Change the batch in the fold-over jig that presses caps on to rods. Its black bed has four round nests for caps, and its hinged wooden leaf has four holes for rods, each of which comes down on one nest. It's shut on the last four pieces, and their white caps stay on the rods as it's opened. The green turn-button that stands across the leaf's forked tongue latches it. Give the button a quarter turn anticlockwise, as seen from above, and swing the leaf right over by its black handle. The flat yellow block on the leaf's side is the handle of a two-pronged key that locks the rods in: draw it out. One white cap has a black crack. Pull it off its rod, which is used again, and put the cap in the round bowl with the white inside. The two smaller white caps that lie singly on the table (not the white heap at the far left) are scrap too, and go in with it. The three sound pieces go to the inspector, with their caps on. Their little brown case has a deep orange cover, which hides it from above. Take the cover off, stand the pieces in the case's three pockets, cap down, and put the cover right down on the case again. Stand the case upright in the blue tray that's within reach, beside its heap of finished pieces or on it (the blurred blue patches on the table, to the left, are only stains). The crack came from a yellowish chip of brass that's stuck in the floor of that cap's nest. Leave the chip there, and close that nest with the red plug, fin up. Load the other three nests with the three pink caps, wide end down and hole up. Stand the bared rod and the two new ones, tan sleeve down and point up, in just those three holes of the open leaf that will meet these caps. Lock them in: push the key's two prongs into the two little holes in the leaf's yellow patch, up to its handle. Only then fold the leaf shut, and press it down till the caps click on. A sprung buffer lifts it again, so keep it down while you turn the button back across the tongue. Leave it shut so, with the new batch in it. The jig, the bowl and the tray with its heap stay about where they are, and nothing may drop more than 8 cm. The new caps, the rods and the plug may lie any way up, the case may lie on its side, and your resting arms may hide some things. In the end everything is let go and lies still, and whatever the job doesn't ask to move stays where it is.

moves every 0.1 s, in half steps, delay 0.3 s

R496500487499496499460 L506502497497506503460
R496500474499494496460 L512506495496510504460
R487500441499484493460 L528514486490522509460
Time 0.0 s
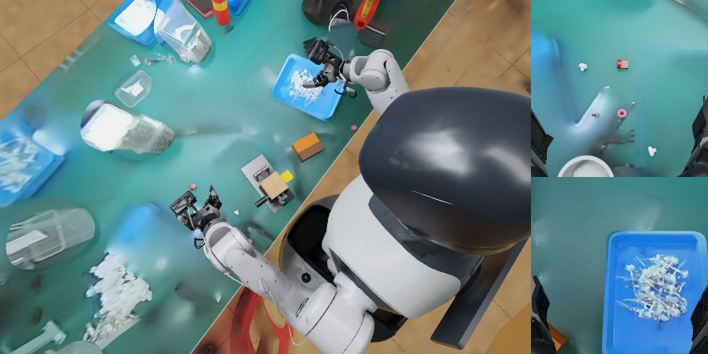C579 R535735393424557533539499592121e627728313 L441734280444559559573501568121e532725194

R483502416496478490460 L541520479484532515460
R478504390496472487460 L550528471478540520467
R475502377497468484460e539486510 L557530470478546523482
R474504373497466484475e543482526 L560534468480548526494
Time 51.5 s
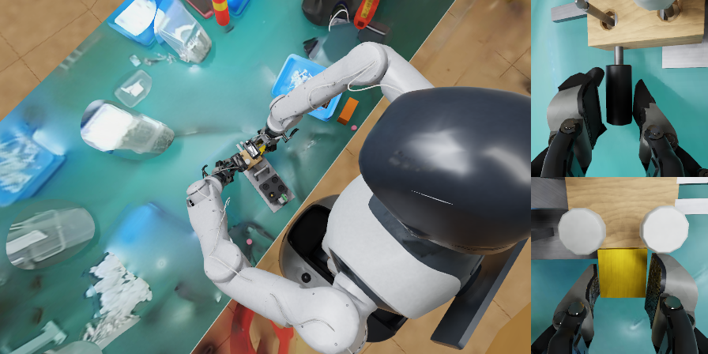C579 R496787334467590473439501579039e570669359 L466791324529571565553544428022e476693229

R540500529
R542500532
R541498530
R538498530e540498520
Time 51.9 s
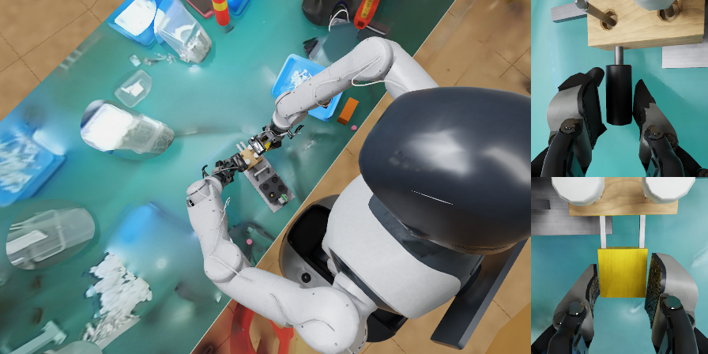C579 R501787338467590473438501579039e574668361 L466791324529571565553544428022e476693229

R535498527e539500519
R526498520
R521498514
R510498508
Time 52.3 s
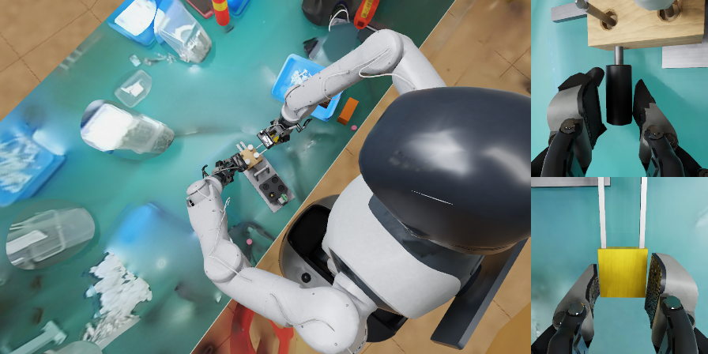C579 R509787344467590473438501579039e580667365 L466791324529571565553544428022e476693229

R504500502
hold
hold
R504504502
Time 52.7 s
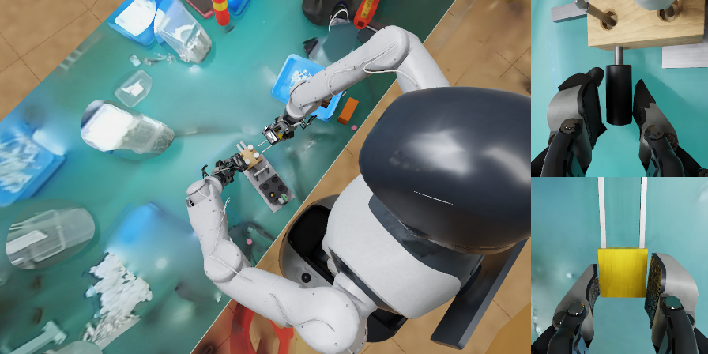C579 R513787347467590473439501579039e583666367 L466791324529571565553544428022e476693229

R507510505
R511524506
R514532506499500499490
R511530503
R504524502
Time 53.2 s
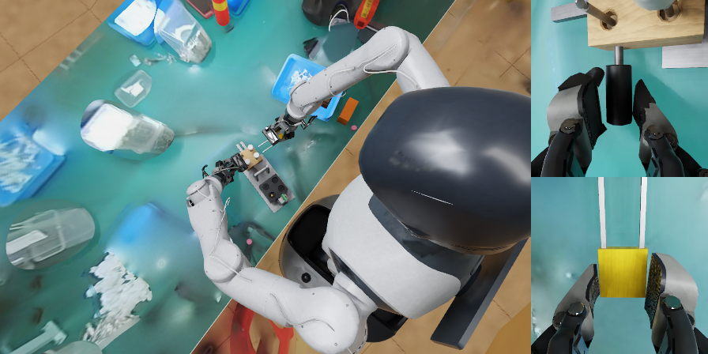C579 R513789347466590473438501579039e584667366 L466791324529571565553544428022e476693229

R500514500
R499506499
hold
hold
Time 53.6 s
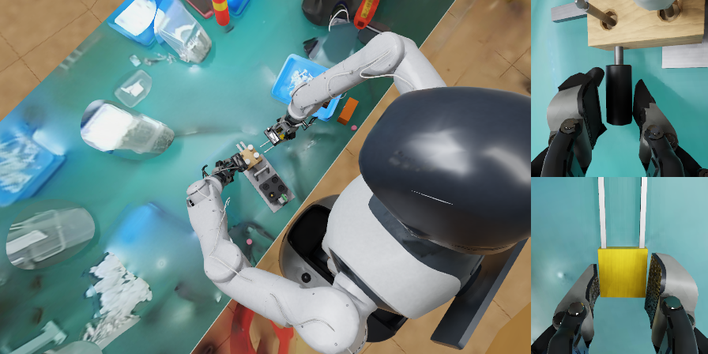C579 R515794348467590472439502579039e583670366 L466791324529571565553544428022e476693229

hold
hold
R500500500500500500516 L500500500500500500515
R500500500500500500516 L500500500500500500515
R500494500500500500511 L497494494500500500511
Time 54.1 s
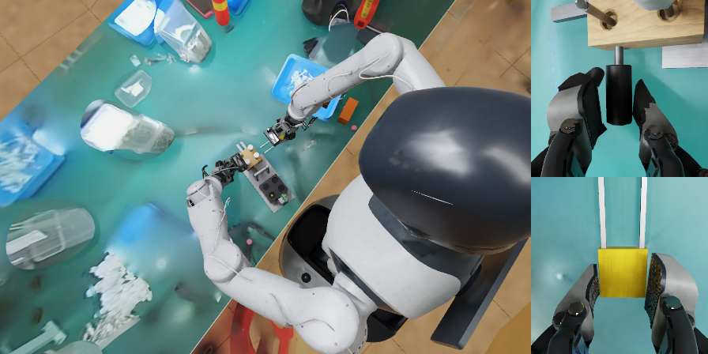C579 R515794348467590472438502579039e583671365 L466791324529571565553544428022e476693229

R500486500 L495488488
R500462500492498510500 L490472482496494501500
R500444500486496518500 L490458480491488502500
R500422500477496529500 L496438487486476502500
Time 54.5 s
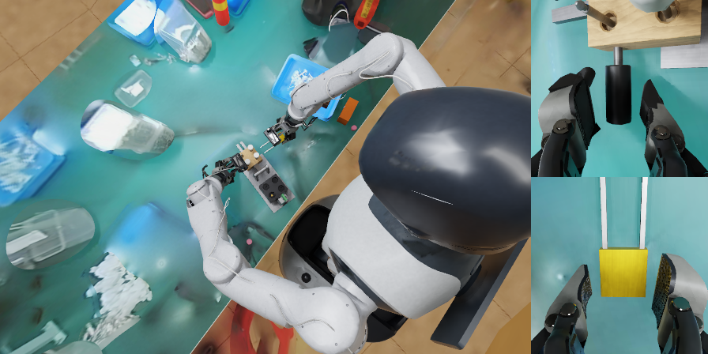C579 R515794348467590472438502579053e584670366 L466790323529571564553544428035e475693227

R499408496471494537500 L505430493480466502500
R500400497468494542475e587500518 L522424504476460500500
R496396493462492545475e579514512 L532426509472456499500
R495400486461494543484 L547434514472454496500
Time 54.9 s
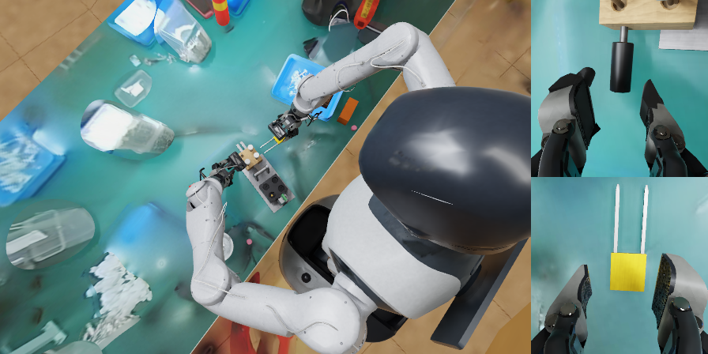C579 R514780345455579459434502575053e592667369 L464782318518578560562538432035e470688218

R494410484464494541500 L556444517472456496500
R490414471463492539500 L564468517472456493500e522524551
R486418467461492538500 L564484520475454490500e531532561
R480428454459492538500e488550489 L560510513478458488500
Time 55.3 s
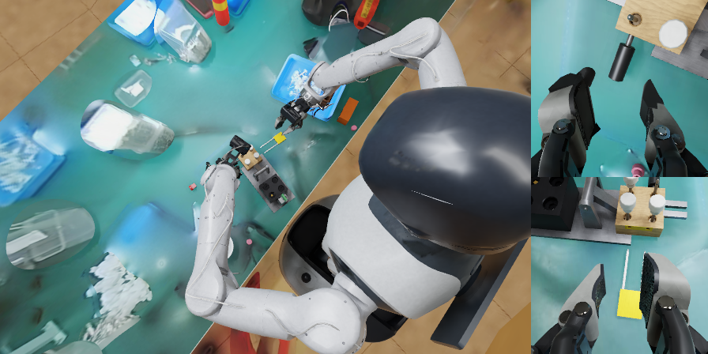C579 R513757341438546437429499570028e604668371 L470770318500590544584524451035e469685216

R472436445459490538500e472560484 L545522508481466491500
R466452439463490534500 L522520504487478495500
R465466440467492530500 L511512503494490497500
R475484455478494517500 L501506499
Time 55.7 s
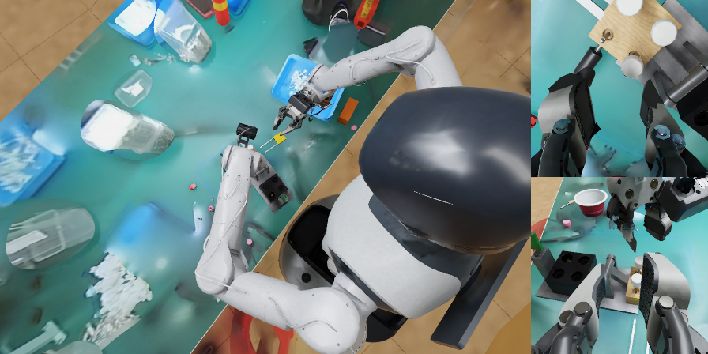C579 R509738334434506425425498566028e603675370 L481768321494596526597512477035e473689227

R486500472488496508500 L503504497
R493502490e499522490 L503504497
R497502497e507514496 L503502497
hold
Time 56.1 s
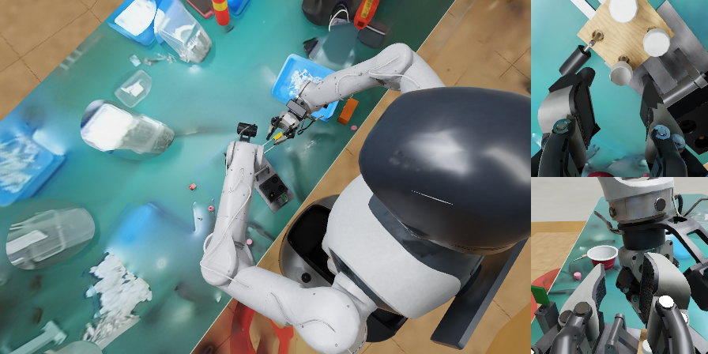C579 R504731324439480423422498563028e595685365 L483770321494597522598510484035e476691231

hold
hold
hold
hold
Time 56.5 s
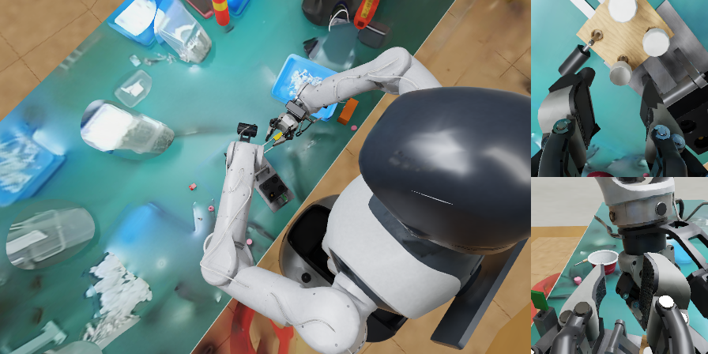C579 R503731323440478423422497562028e595688364 L483770321494597522598510484035e476691231

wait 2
L499506501
L497510503
L498520504
L500530506
L500534503
L500532500
L500522500
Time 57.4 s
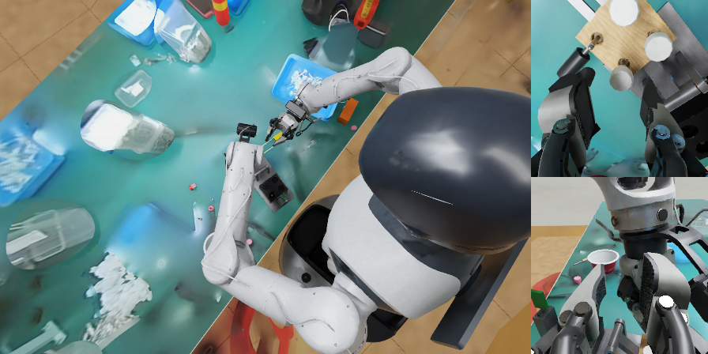C579 R504731323440478423422497562028e595688364 L483772322494597522598509484035e477692232

L501514499
L500506500
L500504500
L500504500500502500475
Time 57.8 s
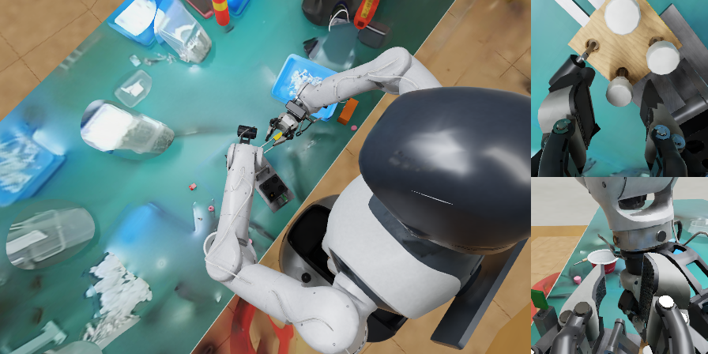C579 R504731323440478423422497562028e595688364 L483777322494597522598509484035e478694233

L500502500500502500475
L500502500500500500485
L500502500500500500489
L500502500500500500489
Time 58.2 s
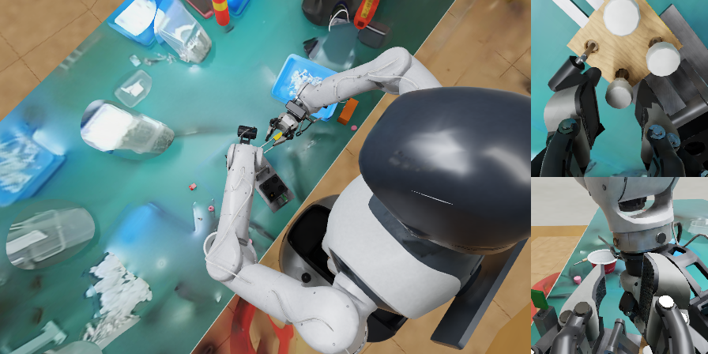C579 R504731323440478423422497562028e595688364 L483778322495597522598509484024e478694233

L500502500500500500489
L500500500
hold
L500496500
L500492500
L499486501
L497482503
L496476504
L497474503
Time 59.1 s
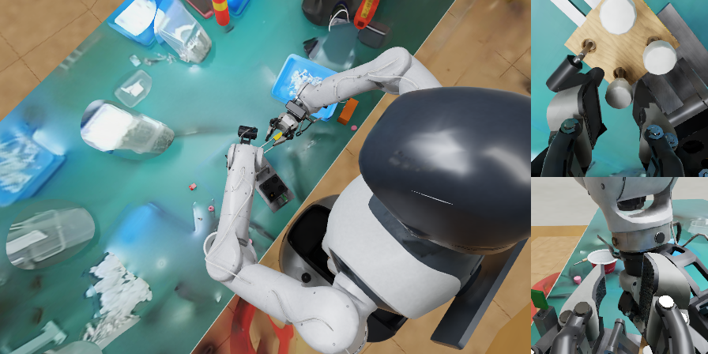C579 R504731323440478423422497562028e595688364 L483778321495598522598509484022e478694233

L496474504
L497474503
L496480501
L496488501
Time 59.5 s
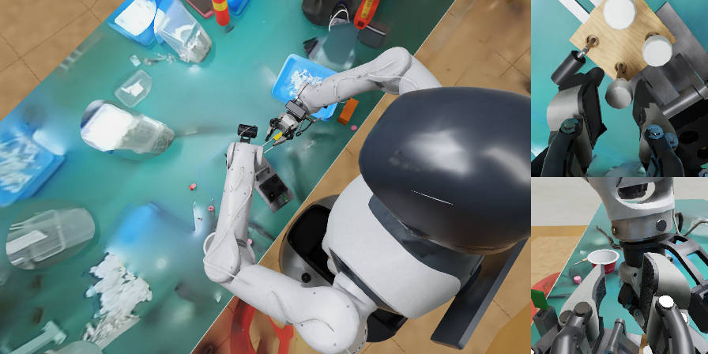C579 R504731323440478423422497562028e595688364 L483774321495598521598508484022e477692232

L496494501
L497494503e494488503
L497496503e494488503
L494496503
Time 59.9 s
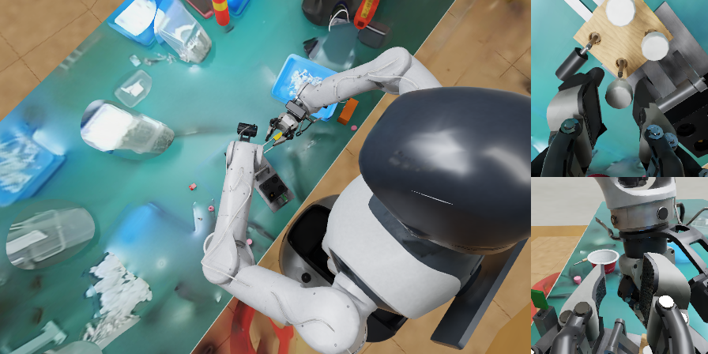C579 R504731323440478423422497562028e595688364 L483771321495598522598509484022e476691232

L496498501
L496498501
hold
L496498501
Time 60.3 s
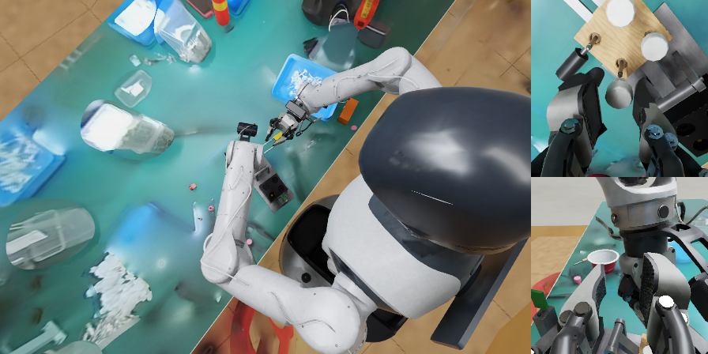C579 R504731323440478423422497562028e595688364 L483771322495597522598508484022e476690232

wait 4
L501504499
L503506497
L503510497501500501490
L504516496501500504490
L506514495
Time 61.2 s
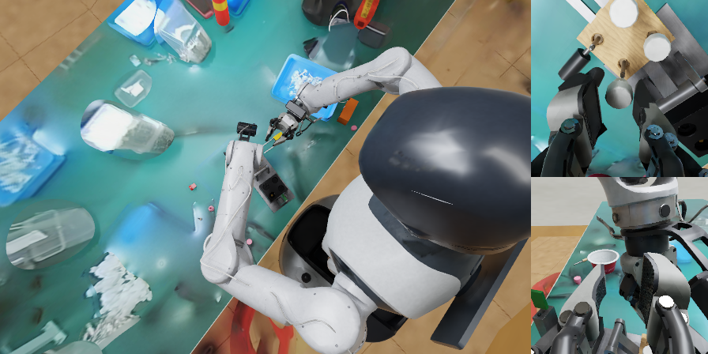C579 R504731324440478423422497562028e595688364 L483771322495597522598509484022e476690232

L507512496
L506512500
L504514499501500501490
L504516499
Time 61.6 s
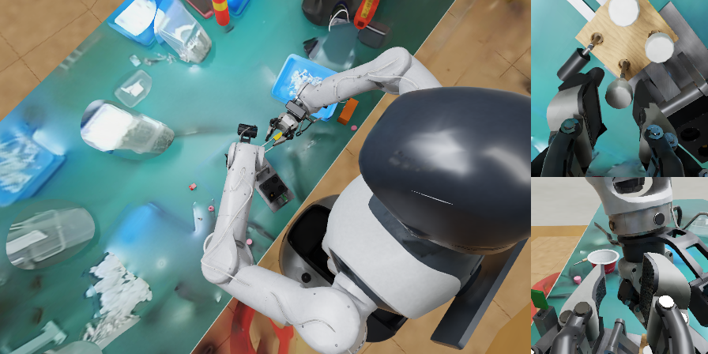C579 R504731324440478423422497562028e595688364 L483773321493597523598511484022e476691232

L506516497
L503518497
L504512499
L504512499
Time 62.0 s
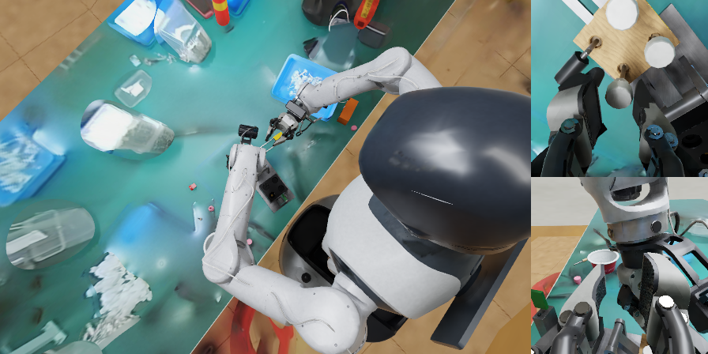C579 R504731324440478423422497562028e595688364 L483775321492597524598512484022e476692232

L504514502
L504512499
L504510496
L504508496
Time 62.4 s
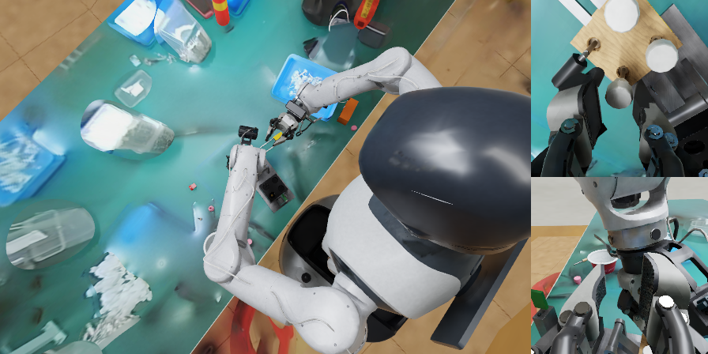C579 R504731324440478423422497562028e595688364 L483777322492597524598512484022e477692232

L504508496
L504504499
L504504499
L503504497
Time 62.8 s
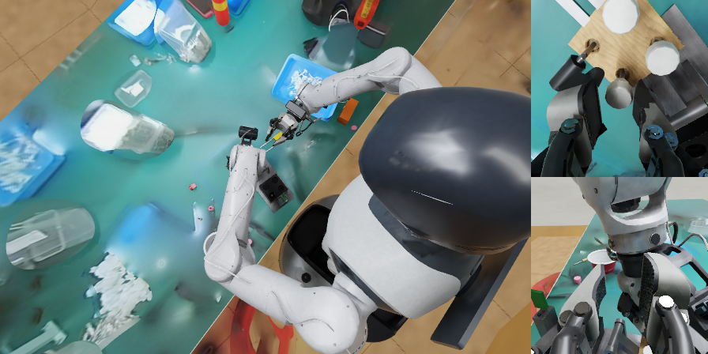C579 R504731324440478423422497562028e595688364 L483778321492597524598512484022e477693232

L503504497
L503504497
L503504497
L503504497
L501500499
L499498499
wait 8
L501500501
L501498501
L500496500
L501492501
L500490503
L500490503
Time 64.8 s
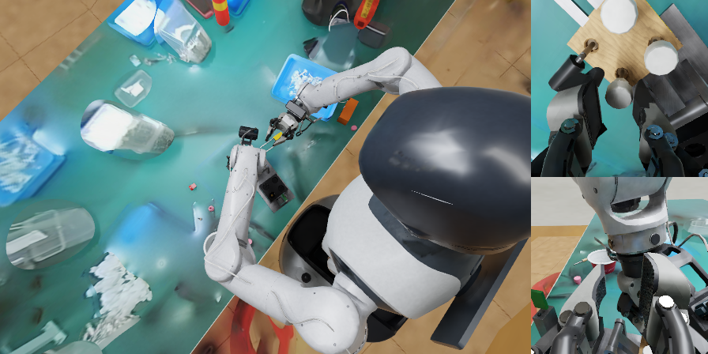C579 R504731324440478423422497562028e595688364 L483778321492597523598512484022e477693232

L498488504
L500490503
L500492503
L500494503
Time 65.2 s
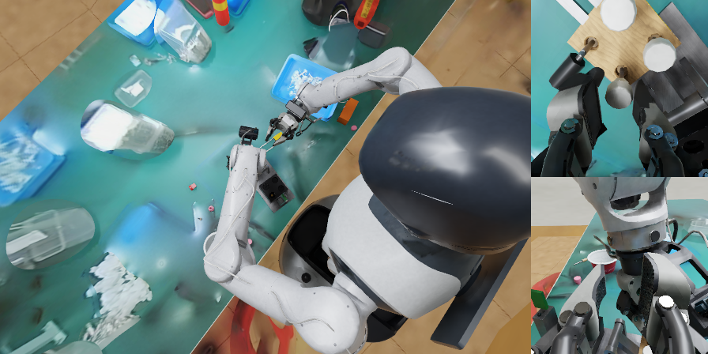C579 R504731324440478423422497562028e595688364 L483777321492597523598512484022e477692232

L498494504
L500494503
L500496503
hold
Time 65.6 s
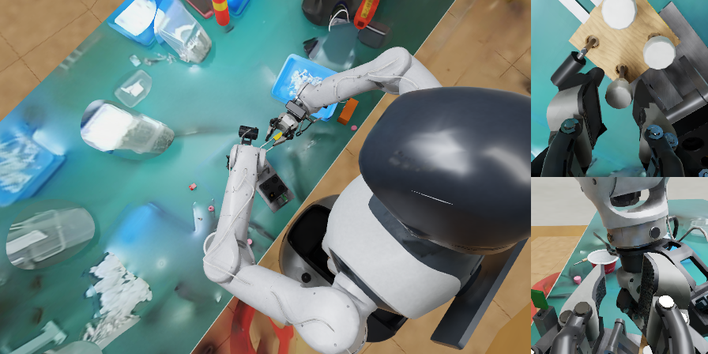C579 R504731324440478423422497562028e595688364 L483776321492597523598512484022e477692232

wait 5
L501502501
L500504500
L500508500
L501512499
L504514499
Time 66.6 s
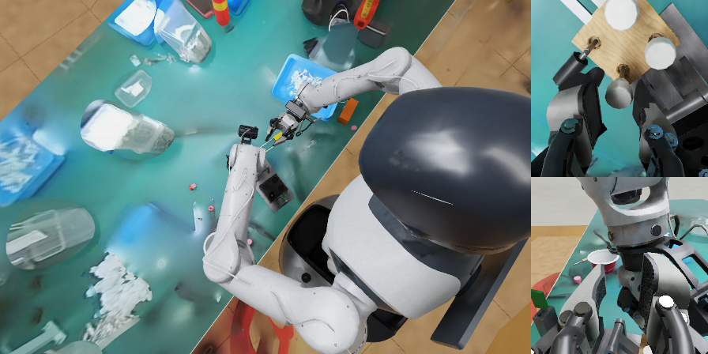C579 R504731324440478423422497562028e595688364 L483776321492597523598512484022e477692232

L504516499
L503512497
L504512496
L504508496
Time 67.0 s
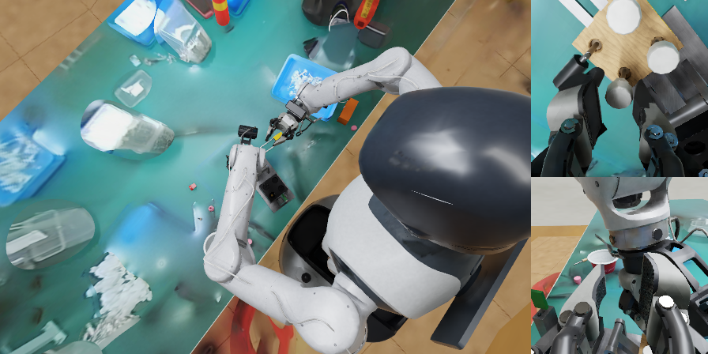C579 R504731324440478423422497562028e595688364 L482777322492597524598512484022e477692232

L503508494
L503508494
L504508496
L504508496
L503508494
L503508494
L504508496
L503506497
L501504499
L503506497
L505510493
L505510493
L505512493
L505512493
L505512493
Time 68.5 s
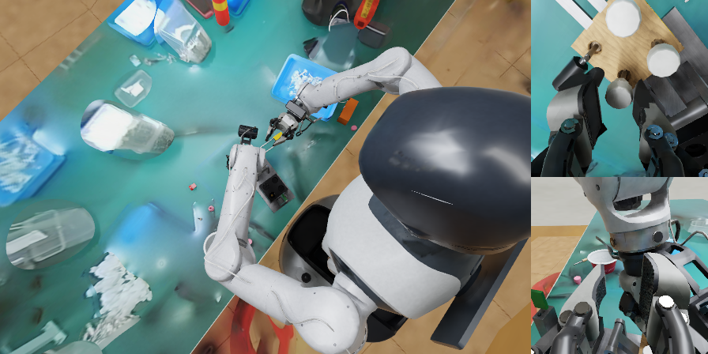C579 R504731324440478423422497562028e595688364 L482777322492597524598512484022e477693233

L505512493
L505512493
L505512493
L505512493
L505512493
L505512493
L504508496
L503502497
L503506494
L505510490
L506512489
L506514489
L505512490
L505508493
L505508493
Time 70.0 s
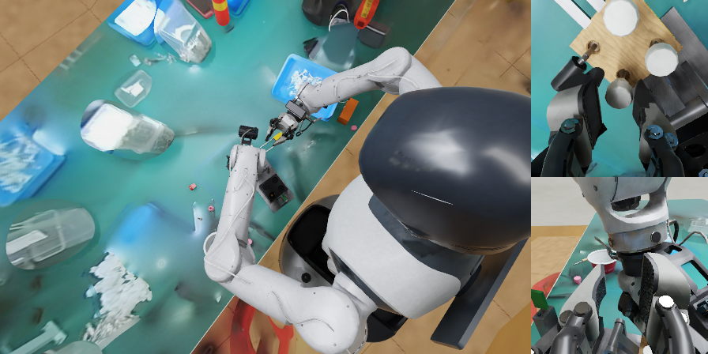C579 R504731324440478423422497562028e595688364 L483778322492597524598512484022e477693232

L503508492
L503508492
L503508494
L503508494
L503508494
L502504496
L500498500
L500496500
L499494501
L499494501
L500494500
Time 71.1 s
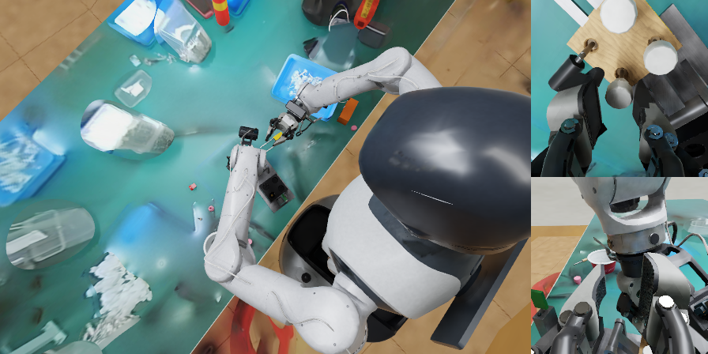C579 R504731324440478423422497562028e595688364 L483778321492597523598512484022e477693232

hold
hold
hold
hold
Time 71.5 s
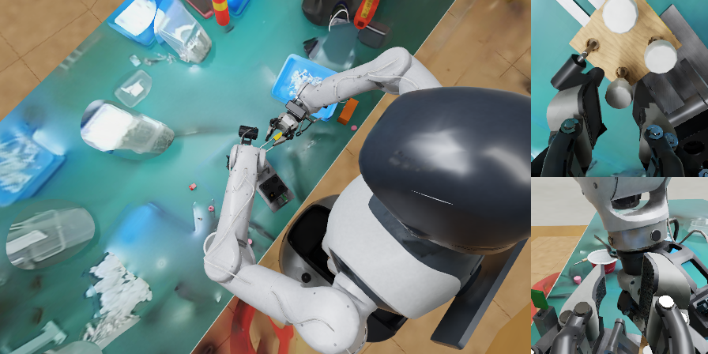C579 R504731324440478423422497562028e595688364 L483777322492597523598512484022e477692232

hold
hold
L499500501
hold
L500498500
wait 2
L501498499
L501498501
hold
L500498503
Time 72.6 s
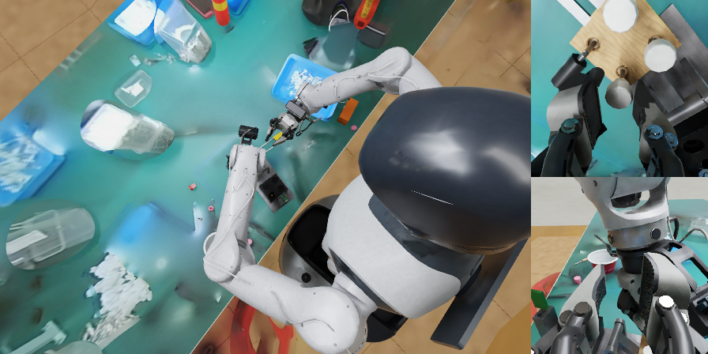C579 R504731324440478423422497562028e595688364 L483776321492597523598512484022e477692232

L499498501
hold
L500500497
L500500497
L501498499
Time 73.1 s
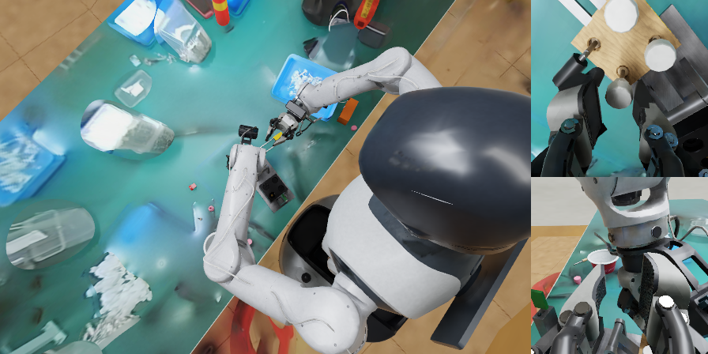C579 R504731324440478423422497562028e595688364 L483776322492597523598512484022e477692232

L503498500
L503498503
L500498503
hold
hold
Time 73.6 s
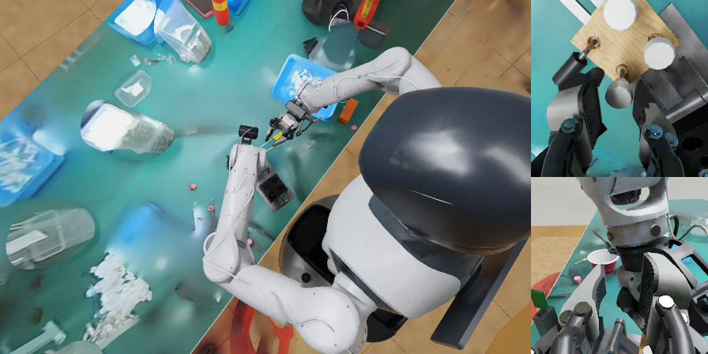C579 R504731324440478423422497562028e595688364 L483775321492597523598512484022e477692232

L500498500
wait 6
L500498500
L500494500
L500486500
L500480500
L499472501507502499490
L500466503511502498490
L499460499524506494490
